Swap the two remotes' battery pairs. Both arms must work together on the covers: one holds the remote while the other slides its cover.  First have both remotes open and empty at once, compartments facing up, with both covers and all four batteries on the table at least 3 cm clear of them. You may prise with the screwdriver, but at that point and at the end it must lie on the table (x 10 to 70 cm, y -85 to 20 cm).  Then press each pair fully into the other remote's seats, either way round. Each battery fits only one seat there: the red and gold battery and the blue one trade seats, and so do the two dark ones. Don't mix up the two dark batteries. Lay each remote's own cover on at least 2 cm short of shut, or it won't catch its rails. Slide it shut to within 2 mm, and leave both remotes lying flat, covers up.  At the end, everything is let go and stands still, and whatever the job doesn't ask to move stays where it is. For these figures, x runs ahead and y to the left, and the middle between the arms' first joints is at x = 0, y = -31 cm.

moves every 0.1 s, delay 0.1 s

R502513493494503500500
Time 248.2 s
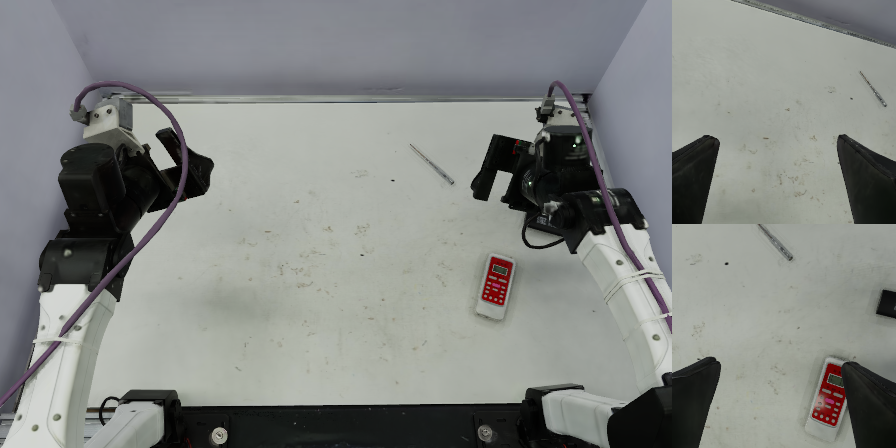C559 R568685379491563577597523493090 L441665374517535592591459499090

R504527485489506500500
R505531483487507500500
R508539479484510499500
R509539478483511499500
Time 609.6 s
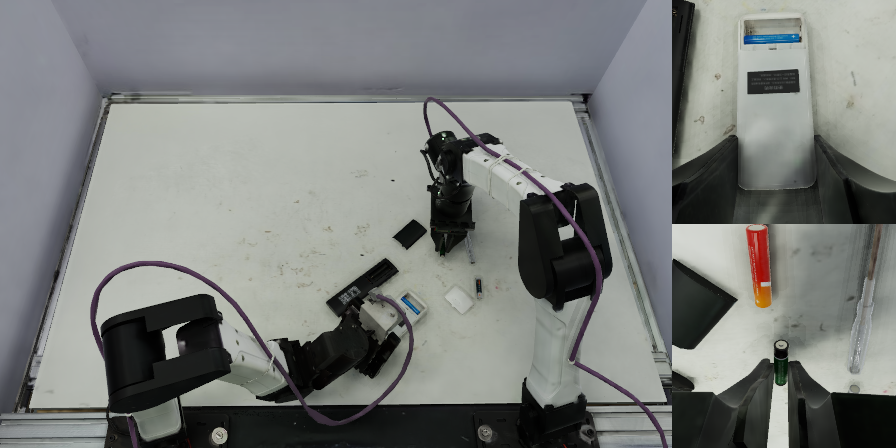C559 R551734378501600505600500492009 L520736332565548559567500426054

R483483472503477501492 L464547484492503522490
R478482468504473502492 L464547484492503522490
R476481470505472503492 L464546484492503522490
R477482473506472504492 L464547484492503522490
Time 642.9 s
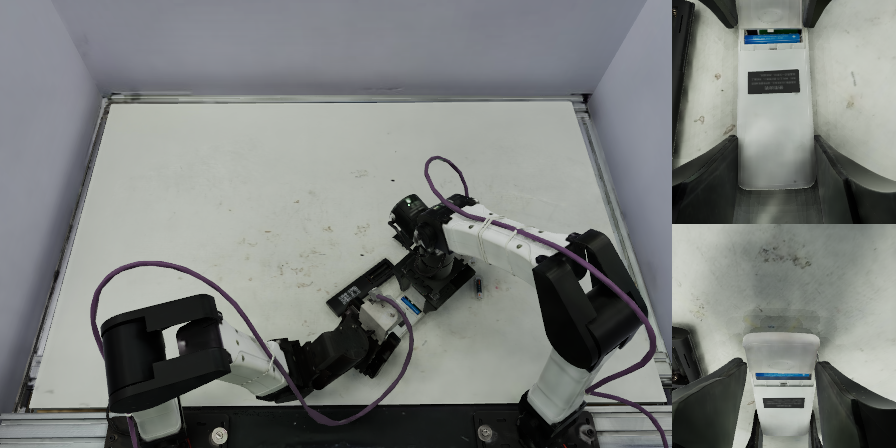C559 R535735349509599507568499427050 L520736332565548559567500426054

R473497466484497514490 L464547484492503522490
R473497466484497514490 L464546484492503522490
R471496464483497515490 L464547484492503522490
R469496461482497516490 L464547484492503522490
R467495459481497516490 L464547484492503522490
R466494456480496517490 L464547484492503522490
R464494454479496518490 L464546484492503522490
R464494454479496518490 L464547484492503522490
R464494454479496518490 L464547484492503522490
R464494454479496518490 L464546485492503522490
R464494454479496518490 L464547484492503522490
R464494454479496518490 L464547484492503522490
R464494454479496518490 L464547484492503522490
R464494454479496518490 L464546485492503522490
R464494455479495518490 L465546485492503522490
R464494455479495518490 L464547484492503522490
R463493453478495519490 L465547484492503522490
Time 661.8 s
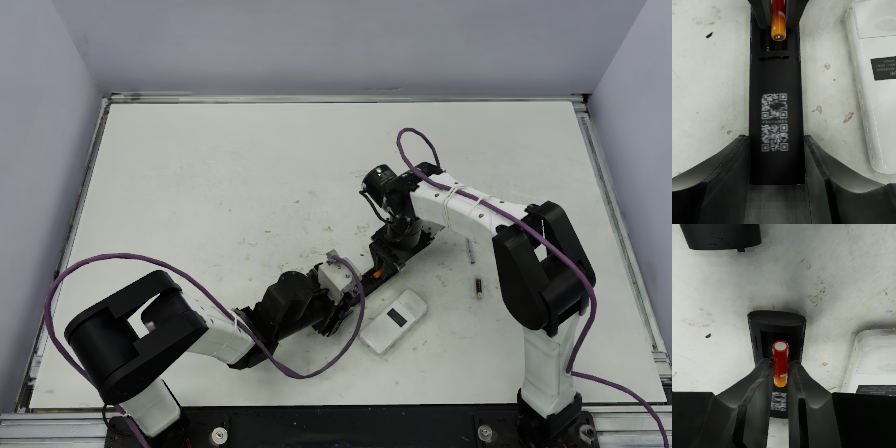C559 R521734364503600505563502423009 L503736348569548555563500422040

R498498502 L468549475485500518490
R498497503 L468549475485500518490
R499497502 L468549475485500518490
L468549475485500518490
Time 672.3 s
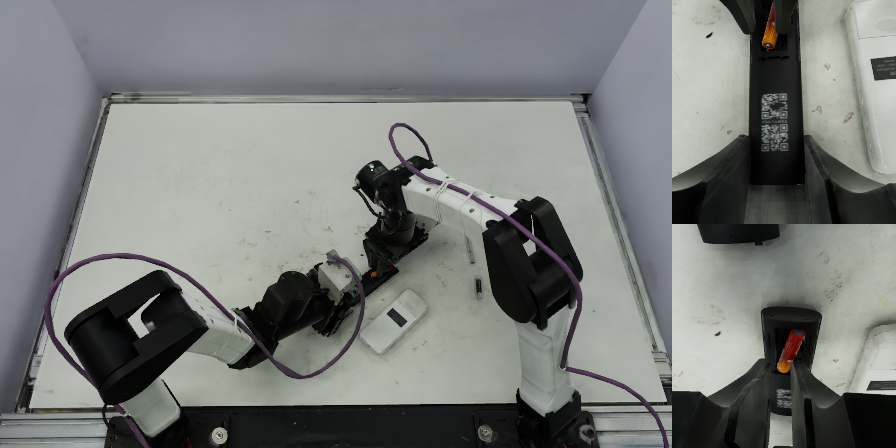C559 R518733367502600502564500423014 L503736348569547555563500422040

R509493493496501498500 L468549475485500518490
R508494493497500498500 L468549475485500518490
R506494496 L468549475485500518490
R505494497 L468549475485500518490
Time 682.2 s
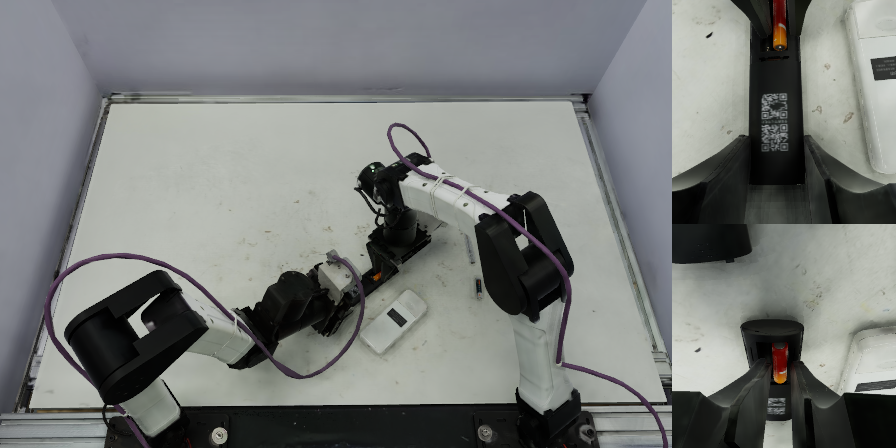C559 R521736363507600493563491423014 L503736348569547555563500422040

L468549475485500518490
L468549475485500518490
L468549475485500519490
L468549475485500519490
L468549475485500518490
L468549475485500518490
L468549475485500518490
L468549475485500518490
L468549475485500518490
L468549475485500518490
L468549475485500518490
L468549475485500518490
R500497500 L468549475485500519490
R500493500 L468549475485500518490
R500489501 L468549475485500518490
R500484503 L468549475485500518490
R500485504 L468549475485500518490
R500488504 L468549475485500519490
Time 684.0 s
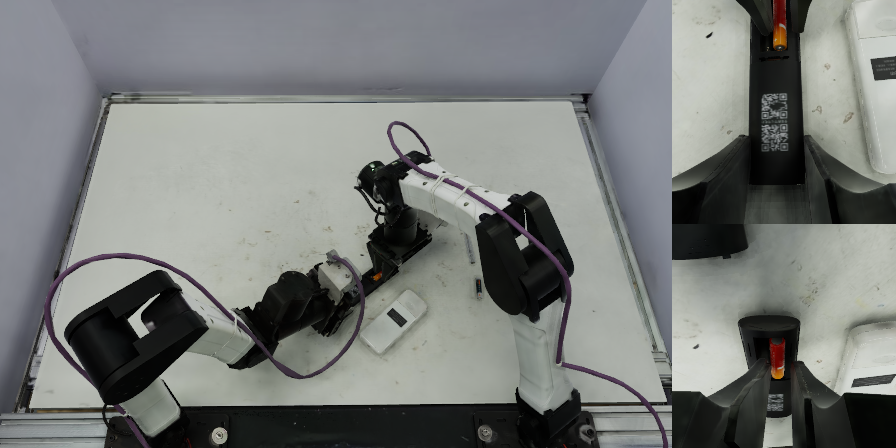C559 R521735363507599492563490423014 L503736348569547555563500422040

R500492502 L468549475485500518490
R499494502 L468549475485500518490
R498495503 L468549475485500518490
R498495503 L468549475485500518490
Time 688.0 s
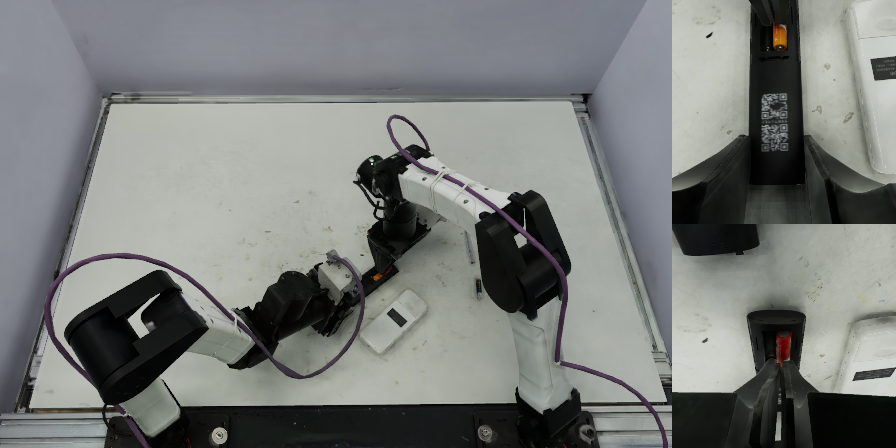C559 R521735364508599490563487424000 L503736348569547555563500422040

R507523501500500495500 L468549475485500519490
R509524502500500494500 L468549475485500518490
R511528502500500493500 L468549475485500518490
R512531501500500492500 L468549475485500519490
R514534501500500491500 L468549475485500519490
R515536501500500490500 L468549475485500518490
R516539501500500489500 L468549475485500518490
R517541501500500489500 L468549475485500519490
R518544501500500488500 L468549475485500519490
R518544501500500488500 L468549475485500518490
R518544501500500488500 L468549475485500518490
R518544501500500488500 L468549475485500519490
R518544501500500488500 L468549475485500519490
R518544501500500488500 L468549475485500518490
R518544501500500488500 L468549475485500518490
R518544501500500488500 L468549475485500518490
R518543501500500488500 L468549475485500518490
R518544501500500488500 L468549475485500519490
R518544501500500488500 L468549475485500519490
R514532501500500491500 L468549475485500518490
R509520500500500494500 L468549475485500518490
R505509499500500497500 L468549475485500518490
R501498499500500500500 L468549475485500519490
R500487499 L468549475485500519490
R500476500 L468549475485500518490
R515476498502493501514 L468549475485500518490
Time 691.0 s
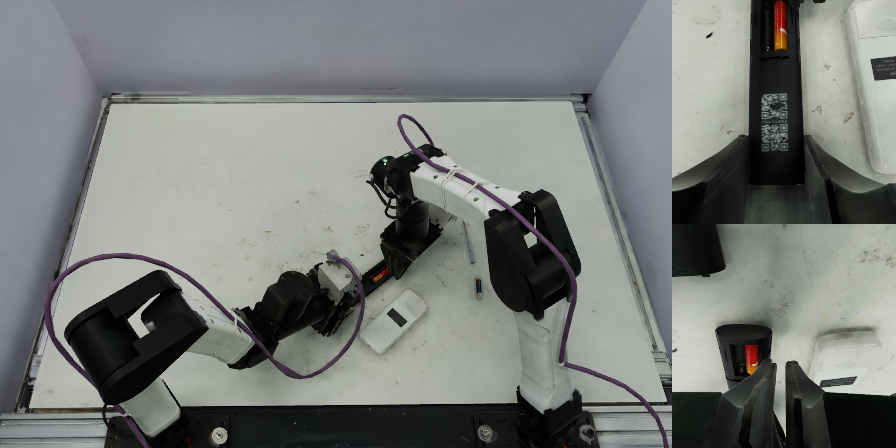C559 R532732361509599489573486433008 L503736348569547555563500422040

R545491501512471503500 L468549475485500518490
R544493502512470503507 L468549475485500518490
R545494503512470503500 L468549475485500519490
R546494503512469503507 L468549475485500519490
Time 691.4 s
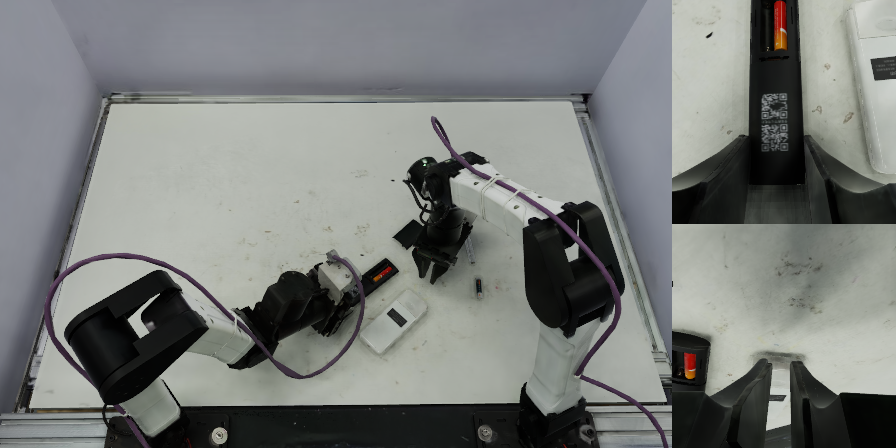C559 R546731359506600497587493452015 L503736348569547555563500422040

R544494503512470503505 L468549475485500518490
R531495505510476502500 L468549475485500518490
R526496505510478502505 L468549475485500519490
R521497505509480502500 L468549475485500519490
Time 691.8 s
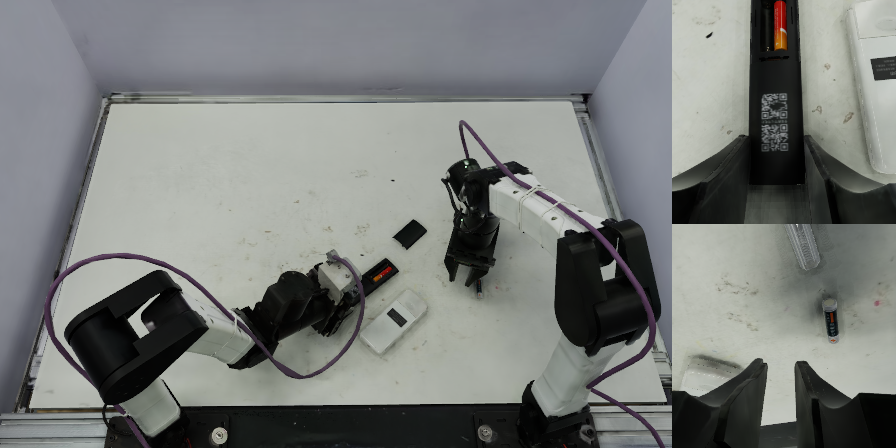C559 R557730359504600502595497470020 L503736348569547555563500422040

R522498501508482502500 L468549475485500518490
R519495502508485502500 L468549475485500518490
R511499504507488503500 L468549475485500519490
R505503504506491503500 L468549475485500519490
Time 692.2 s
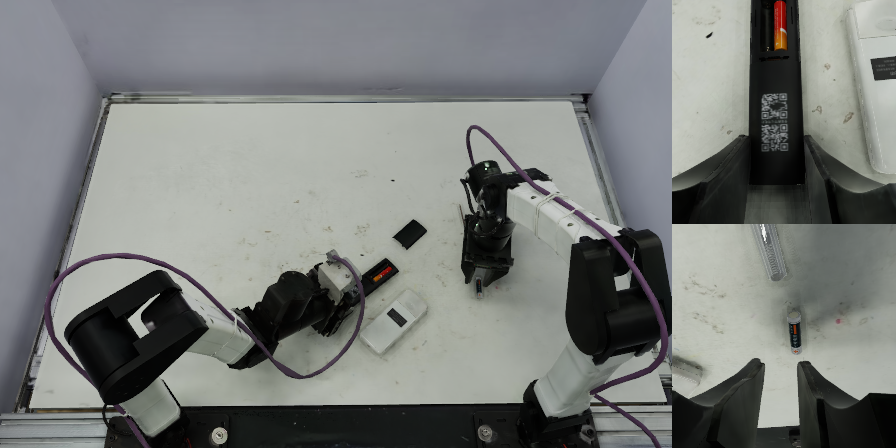C559 R565731358502600507599499485023 L503736348569547555563500422040

R501506504505493503500 L468549475485500519490
R500507503505495502500 L468549475485500519490
R500507504505496502500 L468549475485500518490
R500508504505497503500 L468549475485500519490
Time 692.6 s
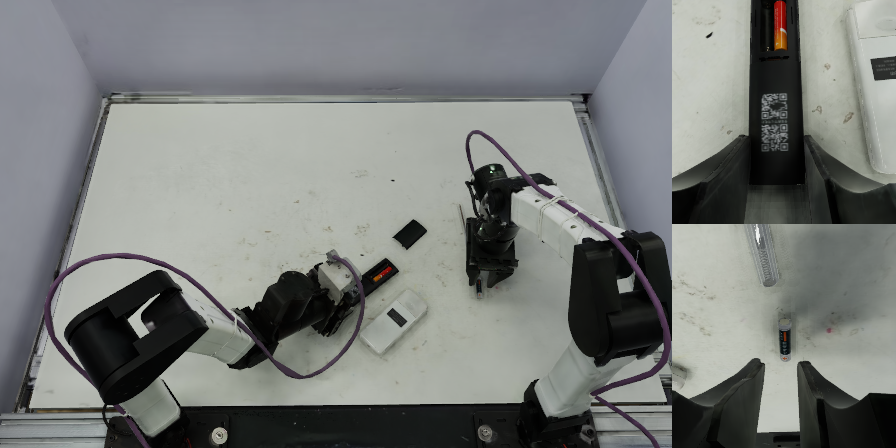C559 R566733358502600507600499491023 L503736348569547555563500422040

R500506504505498503500 L468549475485500519490
R499504504505498503500 L468549475485500519490
R497501505504499502500 L468549475485500518490
R497500505504499502500 L468549475485500518490
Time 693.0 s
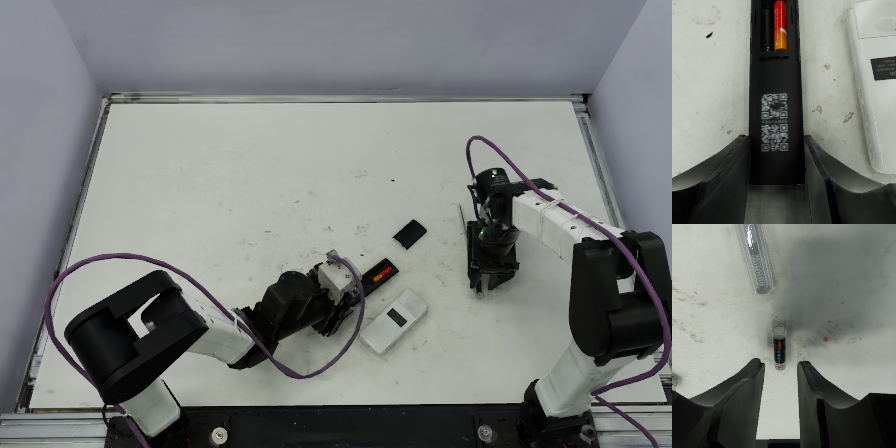C559 R567735358501600508600500492023 L503736348569547555563500422040

R497499504504499502500 L468549475485500519490
R496499504504499502500 L468549475485500519490
R497499503503499502500 L468549475485500519490
R498498502503500501500 L468549475485500518490
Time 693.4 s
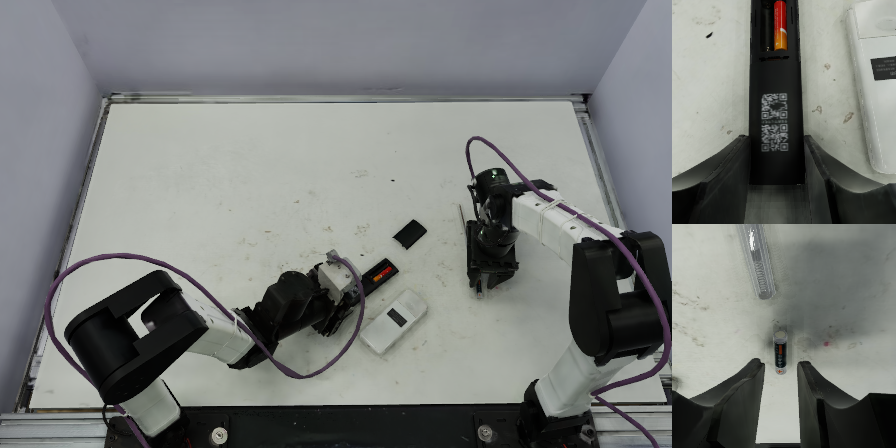C559 R567735359501600510600500492023 L503736348569547555563500422040

R498497502 L468549475485500518490
R499498501 L468549475485500518490
L468549475485500519490
L468549475485500518490
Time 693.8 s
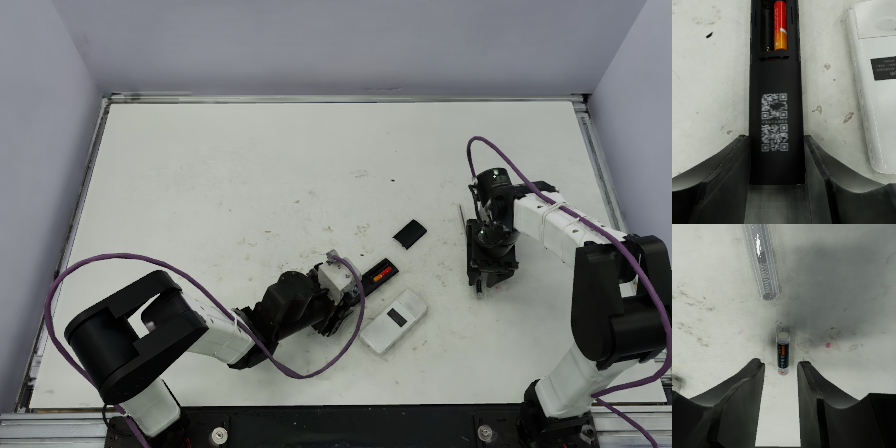C559 R566734360500599513600501492023 L503736348569547555563500422040

R500501498 L468549475485500518490
L468549475485500519490
R500504497497500500500 L468549475485500519490
R499506496496500500500 L468549475485500518490
R499509495495500500500 L468549475485500518490
R499509495495500499500 L468549475485500518490
R500512494494500499500 L468549475485500519490
R501514493493500499500 L468549475485500518490
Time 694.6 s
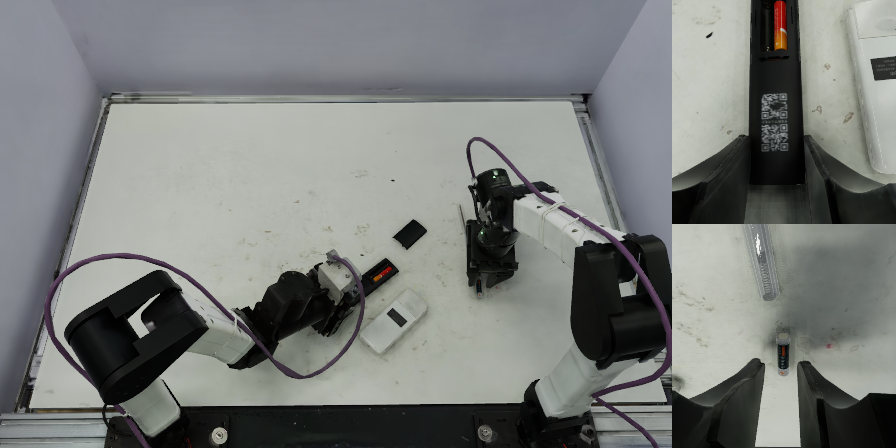C559 R566735359499599512600501492023 L503736348569547555563500422040

R500514493493500499500 L468549475485500518490
R500512494494500499500 L468549475485500518490
R500509495495500499500 L468549475485500519490
R500507496496500499500 L468549475485500519490
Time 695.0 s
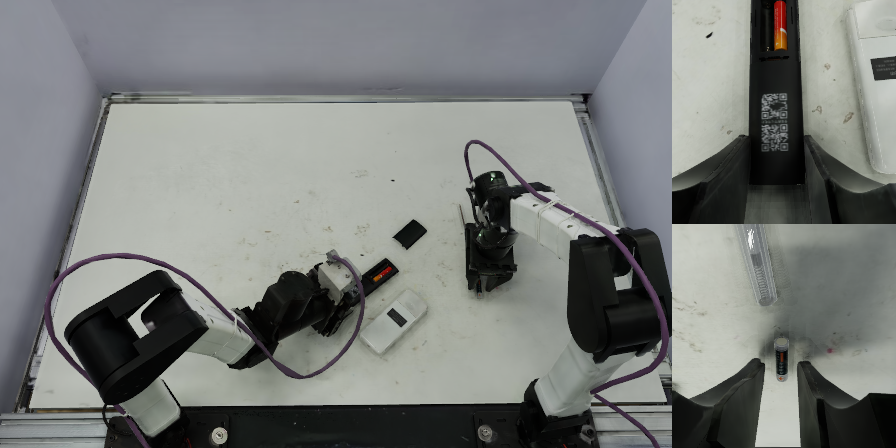C559 R566737358500600508600501492023 L503736348569547555563500422040

R500507496496500499500 L468549475485500519490
R500507496496500499500 L468549475485500518490
R500506496496500500500 L468549475485500518490
R500505497497500500500 L468549475485500518490
R500502498 L468549475485500519490
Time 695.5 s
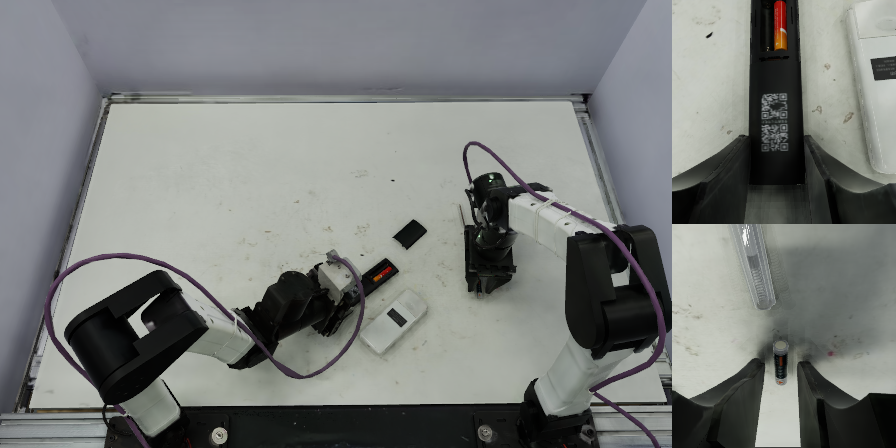C559 R567739358500600506600500492023 L503736348569547555563500422040

L468549475485500518490
L468549475485500518490
L468549475485500518490
R500500500500500500476 L468549475485500518490
R500500500500500500476 L468549475485500519490
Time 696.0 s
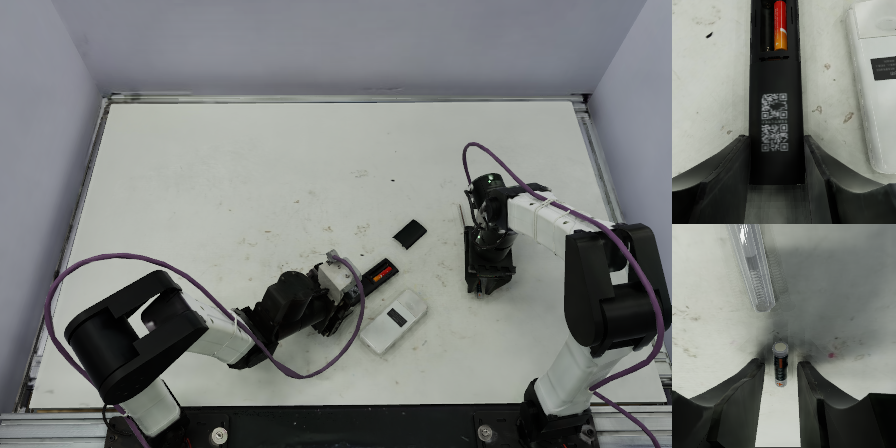C559 R567739358500600506600500492015 L503736348569547555563500422040

R500500500500500500486 L468549475485500519490
R500500500500500500492 L468549475485500519490
R500500500500500500492 L468549475485500518490
R500500500500500500492 L468549475485500518490
L468549475485500518490
L468549475485500518490
L468549475485500518490
L468549475485500519490
L468549475485500519490
L468549475485500518490
L468549475485500518490
L468549475485500518490
R500491500 L468549475485500519490
R500483500 L468549475485500519490
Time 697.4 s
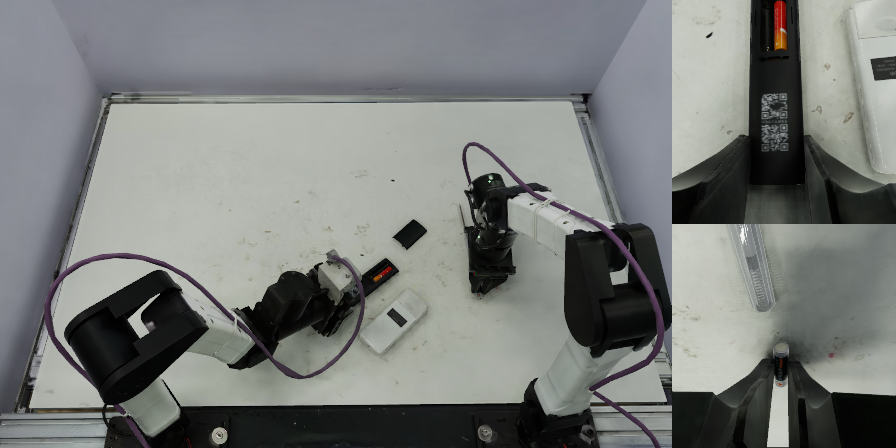C559 R567739357500600505600500492009 L503736348569547555563500422040

R500474501 L468549475485500519490
R499467504 L468549475485500518490
R484471508503508501492 L468549475485500518490
R470477509503515501492 L468549475485500519490
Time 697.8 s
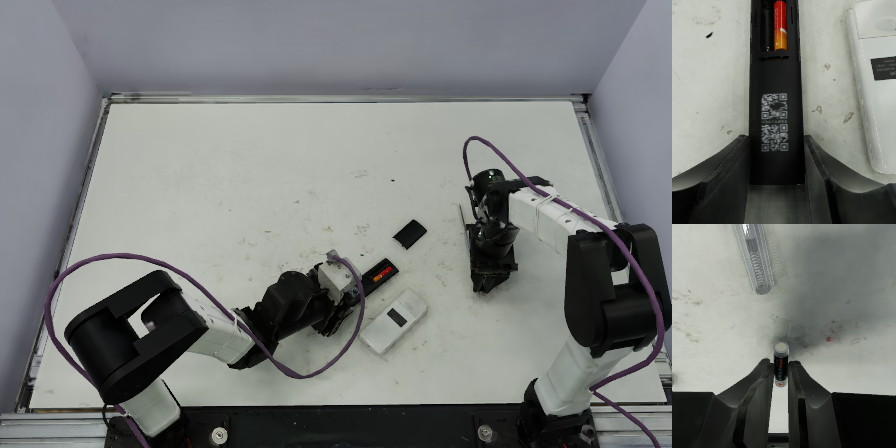C559 R566734357501600503600499492009 L503736348569547555563500422040

R471484508503515501491 L468549475485500519490
R466490509503519501491 L468549475485500518490
R464494509501523501491 L468549475485500519490
R471496509501520500491 L468549475485500519490
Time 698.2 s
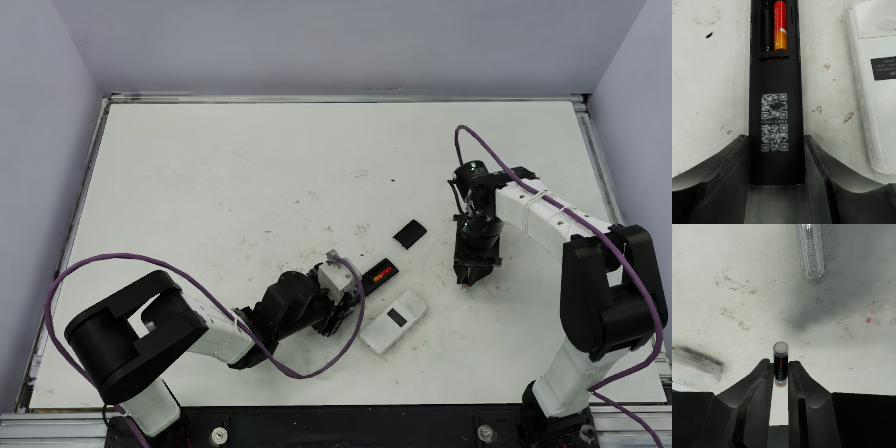C559 R557731358500600505598501481009 L503736348569547555563500422040

R466496511501521500491 L468549475485500518490
R464495511502524500491 L468549475485500518490
R471494511502521500491 L468549475485500519490
R467495511502522500491 L468549475485500519490
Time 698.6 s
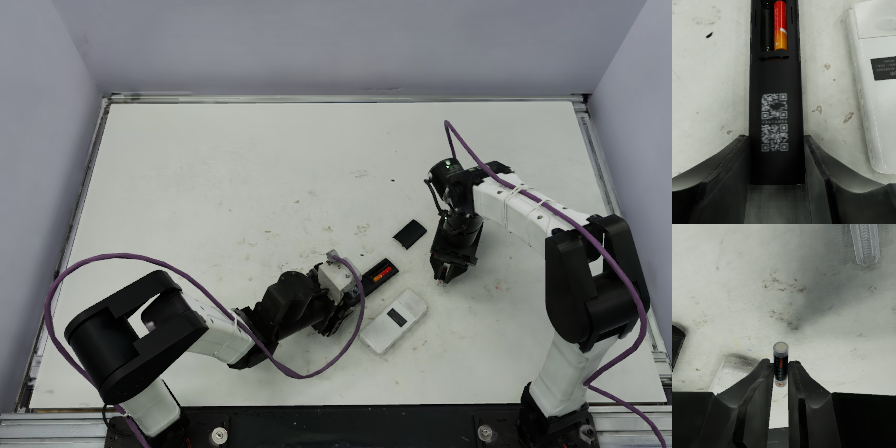C559 R545731361500600504592501462009 L503736348569547555563500422040

R466495512502524500491 L468549475485500519490
R472495511502520500491 L468549475485500518490
R467495511502521500491 L468549475485500519490
R467495510502523499491 L468549475485500518490
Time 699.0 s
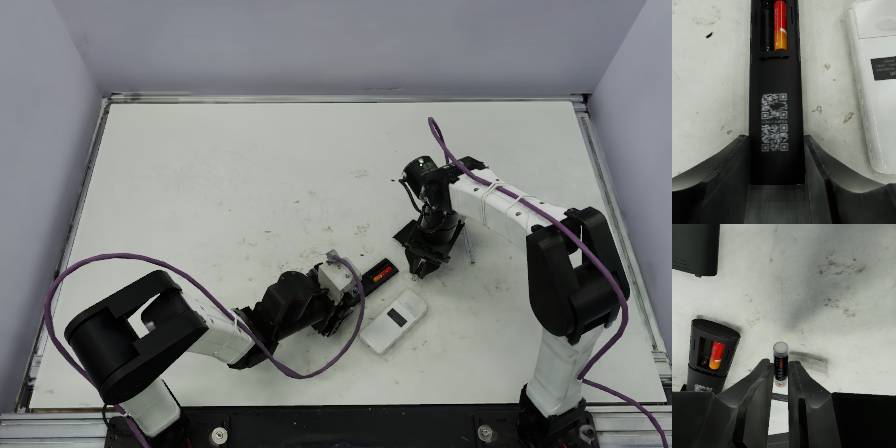C559 R537731362500600504586502448009 L503736348569547555563500422040

R472495511502520499491 L468549475485500519490
R472496510502520499491 L468549475485500518490
R478497509501519499491 L468549475485500519490
R479496510502518499491 L468549475485500518490
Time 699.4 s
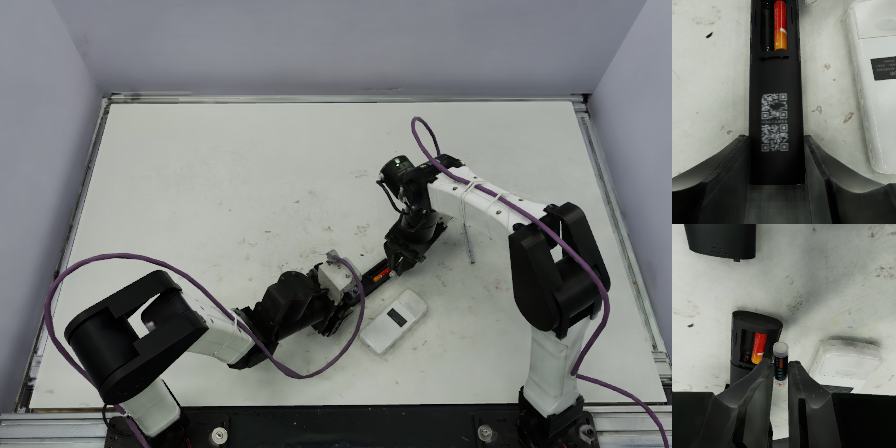C559 R526730364500600503574502433009 L503736348569547555563500422040

R480496509502516499491 L468549475485500518490
R487496506502512498491 L468549475485500518490
R493500506502509498491 L468549475485500518490
R498504505502506498491 L468549475485500519490
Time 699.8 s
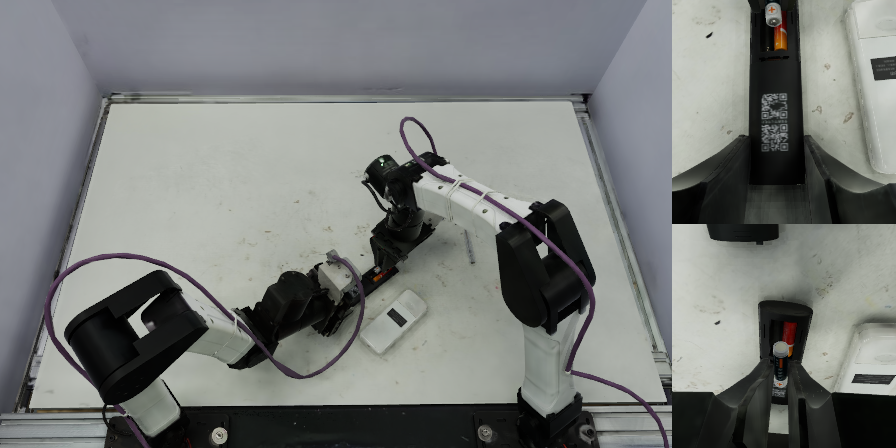C559 R521730365500600503566503425009 L503736348569547555563500422040

R499507505502505498491 L468549475485500519490
R498508505502504498491 L468549475485500518490
R498510505502503498491 L468549475485500518490
R498511505502503498491 L468549475485500519490
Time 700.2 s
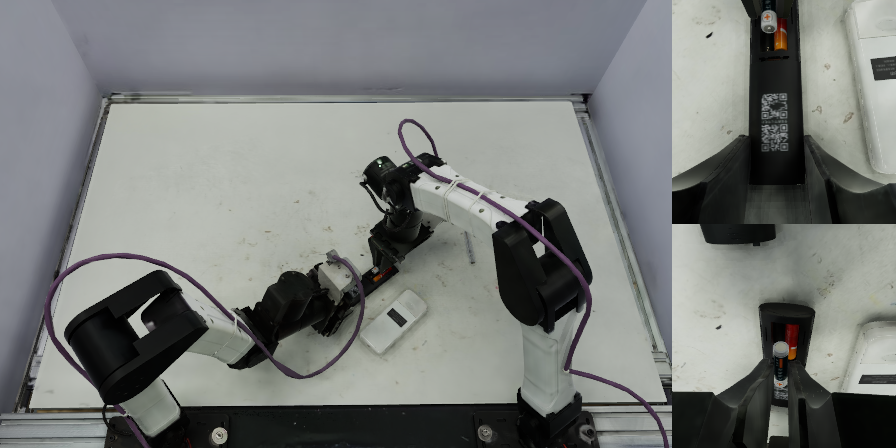C559 R520732365500600503564502423009 L503736348569547555563500422040

R498510504502502498491 L468549475485500519490
R500508503502502498491 L468549475485500519490
R501505502502501498491 L468549475485500518490
R502504502502501498491 L468549475485500518490
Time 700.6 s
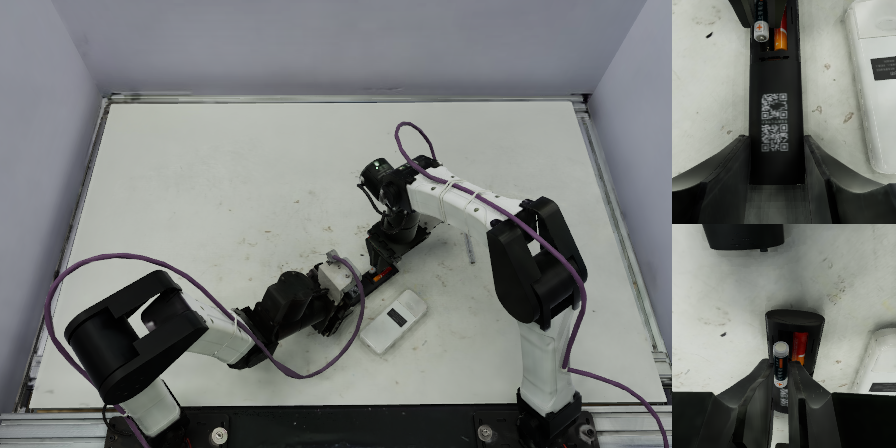C559 R519734366500600503563502422009 L503736348569547555563500422040

R502504501502501498491 L468549475485500519490
R502504501502501497491 L468549475485500519490
R502503501502501497491 L468549475485500519490
R502501502 L468549475485500518490
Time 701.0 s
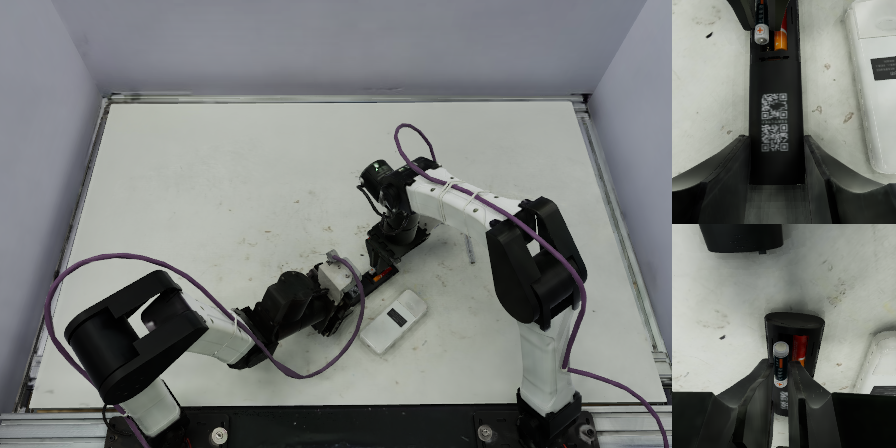C559 R519734366501600504563502422009 L503736348569547555563500422040

R502501502 L468549475485500518490
R502500502 L468549475485500518490
L468549475485500518490
L468549475485500519490
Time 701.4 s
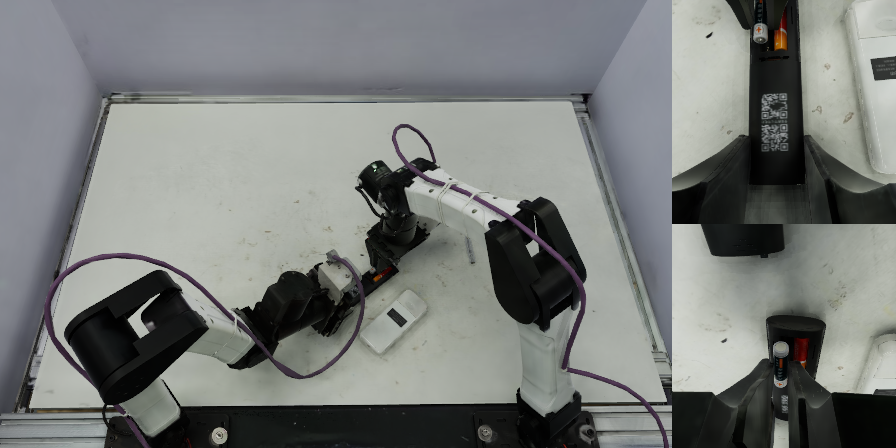C559 R520735367502600505562503422009 L503736348569547555563500422040

L468549475485500519490
L468549475485500518490
R500502498 L468549475485500518490
R499504497498500500491 L468549475485500519490
R499504497 L468549475485500519490
R499502498 L468549475485500519490
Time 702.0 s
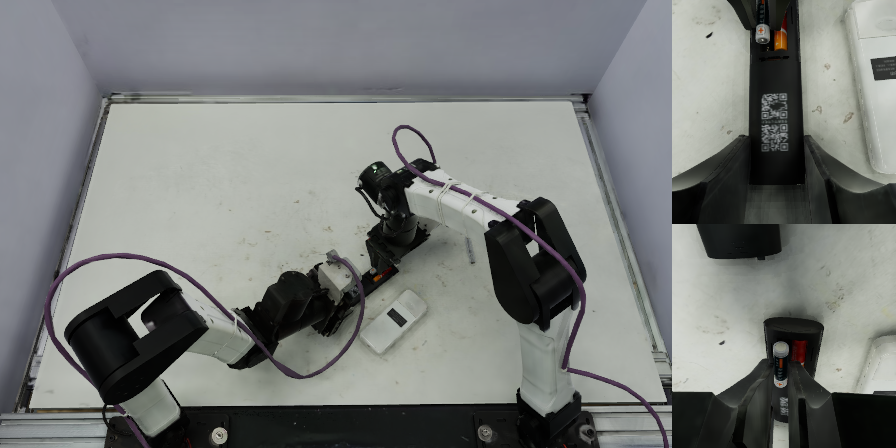C559 R520735366503600505562502422009 L503736348569547555563500422040

R498501498 L468549475485500518490
R498500498 L468549475485500518490
R498499498 L468549475485500519490
R498500498 L468549475485500519490
R498499499 L468549475485500518490
R498500498 L468549475485500519490
R498499499 L468549475485500519490
R498499499 L468549475485500518490
R499499499 L468549475485500518490
L468549475485500519490
L468549475485500519490
L468549475485500518490
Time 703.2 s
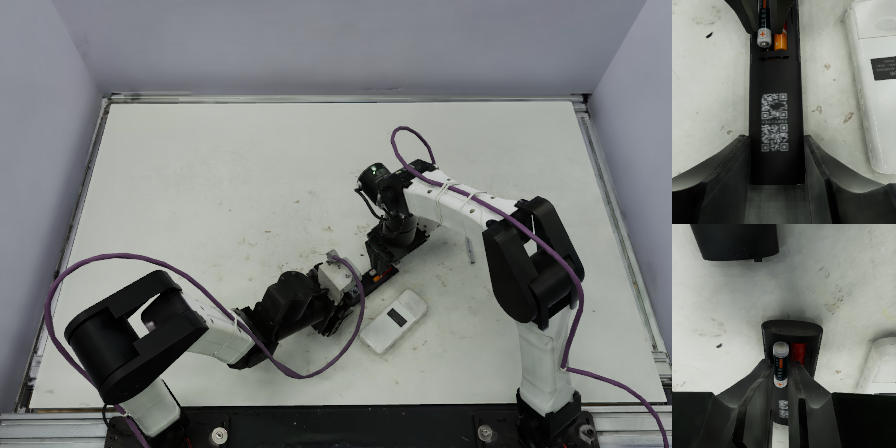C559 R520736366503600504562501422009 L503736348569547555563500422040

L468549475485500518490
L468549475485500519490
L468549475485500519490
L468549475485500518490
R500501501 L468549475485500518490
R500503500 L468549475485500519490
R500503500 L468549475485500519490
R500502501 L468549475485500518490
R500502500 L468549475485500518490
R500502501 L468549475485500519490
R500502500 L468549475485500519490
R500502500 L468549475485500519490
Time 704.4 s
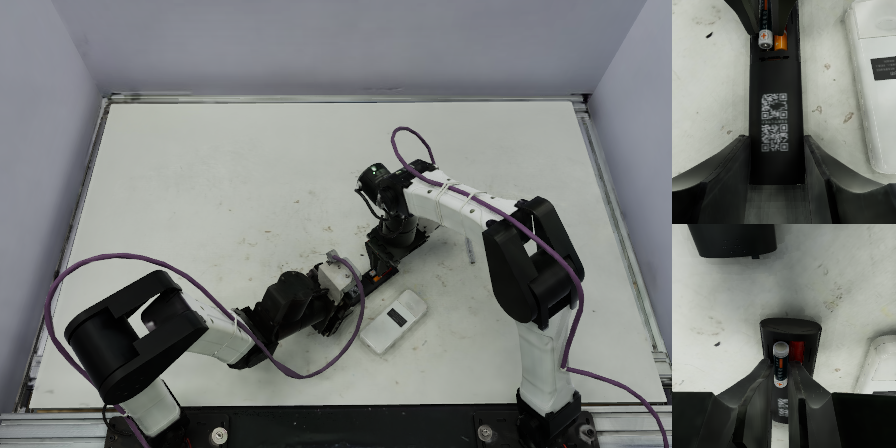C559 R519736366503600504562501422009 L503736348569547555563500422040

R501502500 L468549475485500519490
R501502499 L468549475485500518490
R501502499 L468549475485500518490
L468549475485500519490
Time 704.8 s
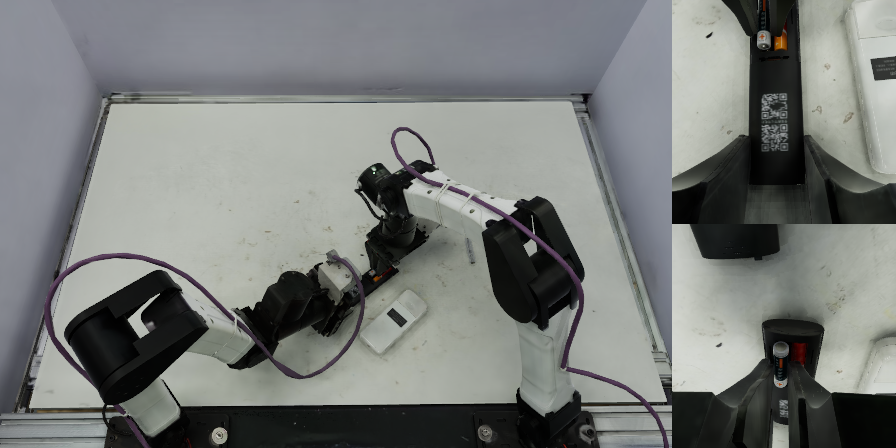C559 R519736366502600504562502422009 L503736348569547555563500422040

L468549475485500519490
L468549475485500518490
R501501499499500499491 L468549475485500519490
R501502499 L468549475485500519490
R501502499 L468549475485500519490
L468549475485500518490
L468549475485500519490
R501501499 L468549475485500519490
R501501499499500499514 L468549475485500519490
R501501499499500499506 L468549475485500518490
R501501499499500499505 L468549475485500519490
R503501496 L468549475485500518490
